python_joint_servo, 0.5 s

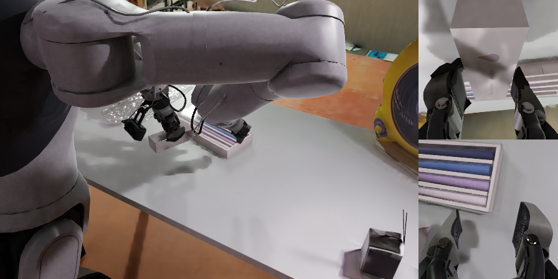R joints 12 -38 -44 -113 42 34 -17, 454 -187 119, 65 21 -73, 5 -97 -23, 61. L joints -21 -95 48 -93 103 -37 2, 369 -16 87, 24 -8 -97, 30 96 0, 47. Camera -254 -623 665, 66 49 -57, 60 -80 0
right.servo_j([0.204, -0.665, -0.762, -1.976, 0.729, 0.591, -0.294])
right.gripper.move(0.061)
left.servo_j([-0.364, -1.659, 0.833, -1.625, 1.800, -0.644, 0.036])
left.gripper.move(0.047)

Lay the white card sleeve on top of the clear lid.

right.gripper.move(0.060)
left.servo_j([-0.334, -1.733, 0.902, -1.302, 1.905, -0.521, 0.296])
left.gripper.move(0.043)
